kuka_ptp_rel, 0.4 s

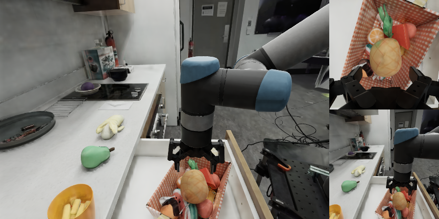R joints -180 -86 125 -128 -90 74, 435 131 204, -1 0 -100, -97 -26 1, 85. Camera 372 459 566, 36 -81 -46, -92 -38 -5

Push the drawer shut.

PTP_REL {A1 -2.21, A2 -1.28, A3 1.10, A4 0.05, A5 0.08, A6 -6.37}
GRIP(85.0)
